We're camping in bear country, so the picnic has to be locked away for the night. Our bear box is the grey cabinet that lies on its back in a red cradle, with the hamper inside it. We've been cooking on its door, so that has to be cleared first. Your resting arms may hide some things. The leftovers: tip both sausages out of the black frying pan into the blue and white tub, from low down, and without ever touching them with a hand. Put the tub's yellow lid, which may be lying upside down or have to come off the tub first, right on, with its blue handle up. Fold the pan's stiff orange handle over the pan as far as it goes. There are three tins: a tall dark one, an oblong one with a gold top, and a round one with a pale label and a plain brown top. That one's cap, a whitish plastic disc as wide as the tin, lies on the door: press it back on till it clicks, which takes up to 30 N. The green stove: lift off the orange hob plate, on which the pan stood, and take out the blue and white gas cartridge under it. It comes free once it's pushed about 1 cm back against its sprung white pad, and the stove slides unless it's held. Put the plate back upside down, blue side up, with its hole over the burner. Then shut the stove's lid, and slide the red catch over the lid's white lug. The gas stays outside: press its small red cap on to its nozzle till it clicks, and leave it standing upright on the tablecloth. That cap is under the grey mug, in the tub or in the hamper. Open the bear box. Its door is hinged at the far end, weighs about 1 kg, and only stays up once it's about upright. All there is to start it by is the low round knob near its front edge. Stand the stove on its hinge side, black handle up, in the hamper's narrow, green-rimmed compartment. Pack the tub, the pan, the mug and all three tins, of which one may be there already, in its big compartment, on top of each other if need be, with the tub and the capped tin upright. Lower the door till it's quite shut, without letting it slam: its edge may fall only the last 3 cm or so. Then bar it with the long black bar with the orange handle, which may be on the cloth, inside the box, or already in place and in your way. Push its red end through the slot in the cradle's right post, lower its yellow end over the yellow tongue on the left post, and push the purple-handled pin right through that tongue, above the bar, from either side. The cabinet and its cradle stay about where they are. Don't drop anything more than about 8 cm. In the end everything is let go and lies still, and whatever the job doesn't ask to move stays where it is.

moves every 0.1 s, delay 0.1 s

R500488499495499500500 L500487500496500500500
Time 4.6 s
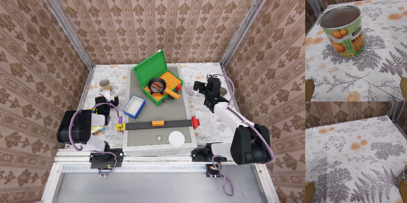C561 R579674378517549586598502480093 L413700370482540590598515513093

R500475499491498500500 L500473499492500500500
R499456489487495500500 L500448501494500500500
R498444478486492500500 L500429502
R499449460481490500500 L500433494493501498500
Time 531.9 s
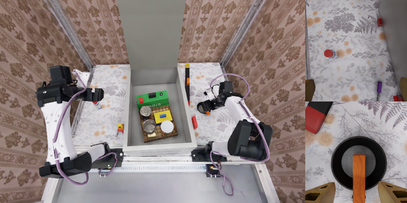C561 R583696350488593534593499536047 L418641339507582557599501487092

R502506495497501501500
R502506495497501501500
R502506495497501501500
R502506495497501501500
R501505495
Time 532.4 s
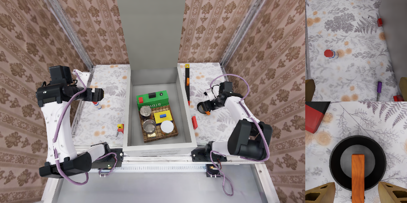C561 R584697350488593534593499536047 L418641339507582557599501487092

R500504496
R499502497
R499502497
R499501497
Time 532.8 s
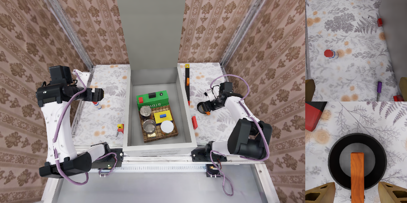C561 R584698349488594532594500535047 L418641339507582557599501487092

R499501497
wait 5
R499506501501500501500
R498513504502501500500
R498518508
R499516515504501500500
R500511519505501500500
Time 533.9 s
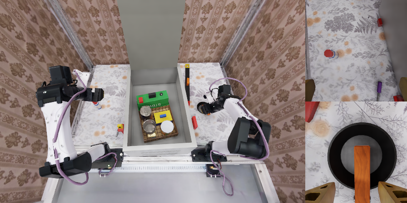C561 R584704346488595529594502535047 L418641339507582557599501487092

R499508520506501499500
R499506518505501499500
R498505516505500499500
R498504515504500499500
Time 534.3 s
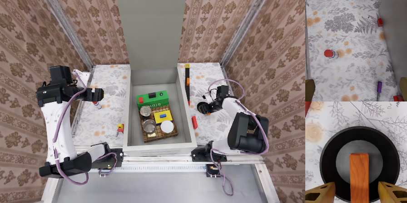C561 R584707349487595529594502534047 L418641339507582557599501487092

R498504514504500499500
R498506514503500500500
R498504513504500499500
R498502512504500499500
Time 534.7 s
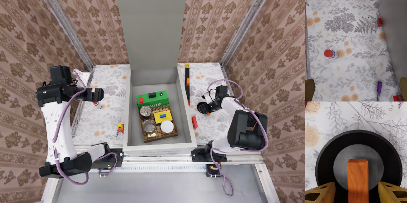C561 R584710350487595529594502534047 L418641339507582557599501487092

R498499511504500499500
R498498510504500499500
R498498510504500499500
R498498510504500499500
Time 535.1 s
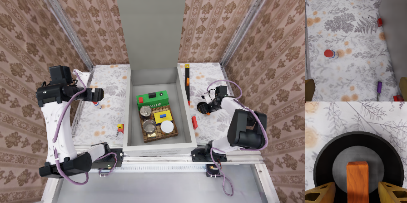C561 R583710351487595529594502534047 L418641339507582557599501487092

R499499508
R501499505
R501500502
hold
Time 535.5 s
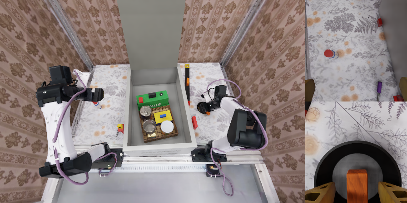C561 R583710353488594532594501534047 L418641339507582557599501487092

hold
hold
hold
R500500500499500500460
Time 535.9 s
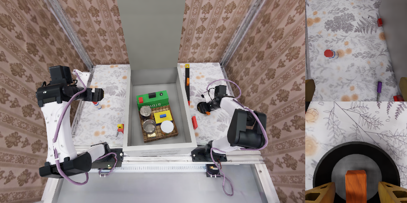C561 R583710353488594533594500534047 L418641339507582557599501487092

R500500500499500500460
R500500500499500500476
R500499500500500500482
R500499500500500500482
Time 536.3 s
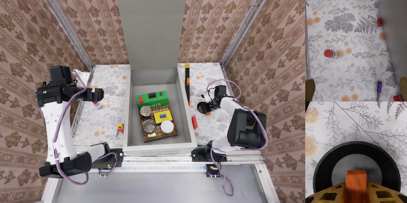C561 R583710353488594533594500534019 L418641339507582557599501487092

R500500500500500500482
R499490500498500501490
R499481499496500502490
R494461498497499501490
R490445497500497501490
R484434491502496500490
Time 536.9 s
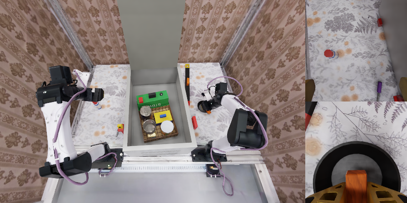C561 R583705354488594530594501534019 L418641339507582557599501487092

R482425487504496500490
R480422484505496499490
R481425482504496499490
R479429478502496499490
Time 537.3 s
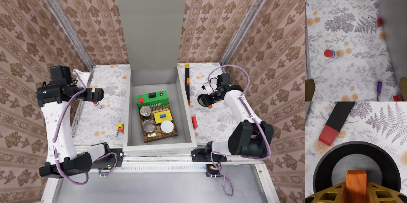C561 R577683354486593535592498540019 L418641339507582557599501487092

R479431476502496500490
R473434472502494500490
R469437468502493500490
R462444462502491500490
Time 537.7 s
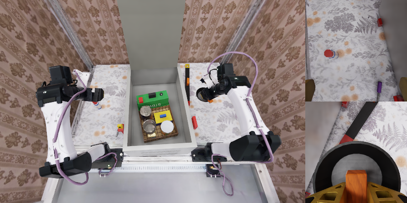C561 R568663351484591538588496547019 L418641339507582557599501487092

R459451459502491501490
R462463459501491501490
R467471462501493502490
R471477466501494502490
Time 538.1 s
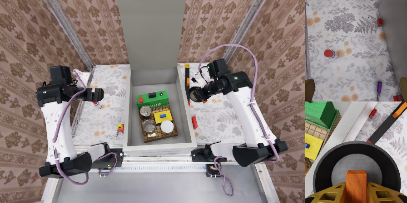C561 R552650342477590537580496560019 L418641339507582557599501487092

R484482476501498501490
R483482477502497502490
R480483476503496502490
R471484472503492503490
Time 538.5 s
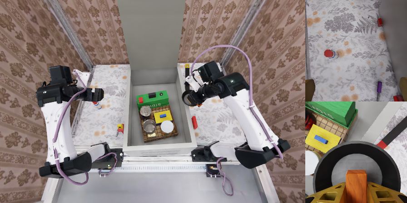C561 R543648334475591533575497566020 L418641339507582557599501487092

R481485479503495503490
R483484481503496504490
R479483480503495504490
R470483475503492504490
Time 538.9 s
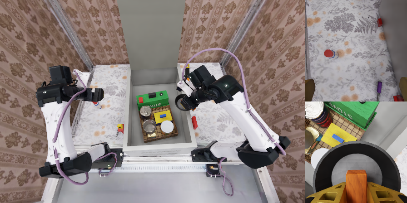C561 R533647328471591529568499573020 L418641339507582557599501487092

R480486482503495504490
R481493485502495503490
R477499485502494503490
R469502482502490503490
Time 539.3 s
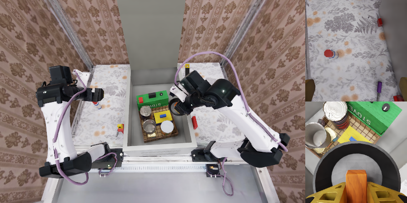C561 R524645320466590526560500580020 L418641339507582557599501487092

R471515486501491502490
R477527494501493501490
R481533497501494501490
R484533501501495501490
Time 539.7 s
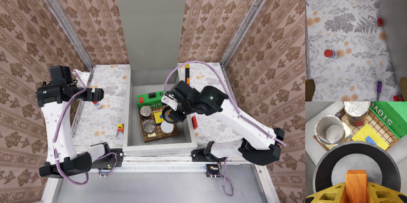C561 R517653313466592519550501586020 L418641339507582557599501487092

R487531504502496503490
R489529505502496503490
R490519504503496504490
R490512505504496505490
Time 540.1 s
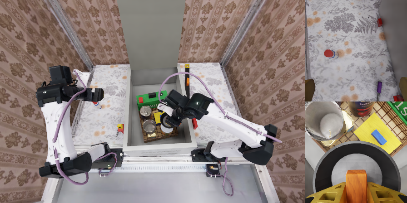C561 R516667312471595515549501587020 L418641339507582557599501487092

R491511505504496505490
R493512503503497504490
R493510502503497504490
R493506503503497504490
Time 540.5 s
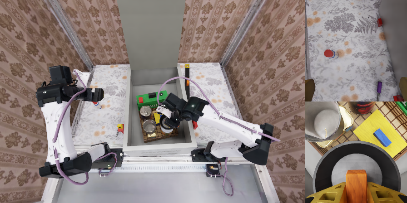C561 R515673313471595514548501588020 L418641339507582557599501487092

R493502503503497504490
R494501503503497504490
R495502502503497504490
R496505502502497503490
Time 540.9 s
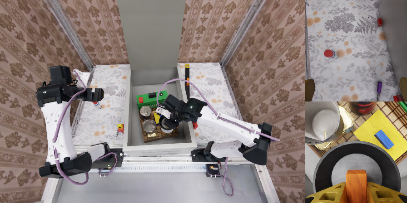C561 R514676313471595515548501588020 L418641339507582557599501487092

R496505502502497503490
R496503502502497503490
R496500502502497503490
R496498502502497503490
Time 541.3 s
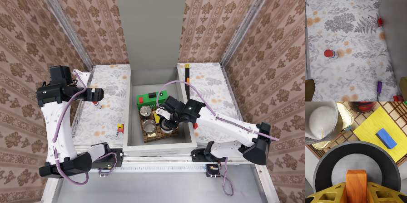C561 R514678313471595514548501588020 L418641339507582557599501487092

R496497502502497503490
R496497502502497503490
R496497502502497503490
R497498501502498502490
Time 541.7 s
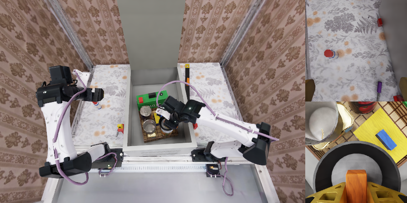C561 R514678313471594515547501588020 L418641339507582557599501487092

R498498500
R499498500
R500498499
R500498499
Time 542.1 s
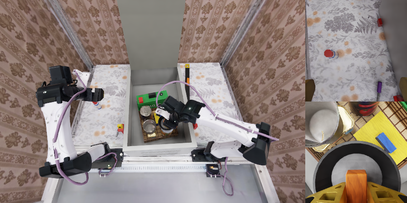C561 R513678314470594516546500589020 L418641339507582557599501487092

R500498499
R500497499
R500497499
R500497499
R500498499
hold
